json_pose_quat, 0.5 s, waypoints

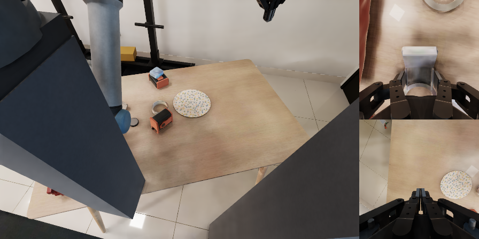R 506 -145 473, 11 -12 -99, -56 81 -16, 1. L 200 390 26, -11 -8 -99, 59 -81 0, 45. Camera -120 -1 716, 58 13 -80, 21 -98 0
{"right": {"position": [0.506, -0.145, 0.473], "rotation": [0.034, -0.297, 0.951, -0.075], "gripper": 0.001}, "left": {"position": [0.200, 0.390, 0.026], "rotation": [0.021, 0.949, 0.308, -0.065], "gripper": 0.045}}

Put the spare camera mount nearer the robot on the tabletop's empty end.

{"right": {"position": [0.501, -0.147, 0.487], "rotation": [0.029, -0.298, 0.951, -0.080], "gripper": 0.000}, "left": {"position": [0.203, 0.390, 0.045], "rotation": [0.022, 0.949, 0.307, -0.063], "gripper": 0.005}}
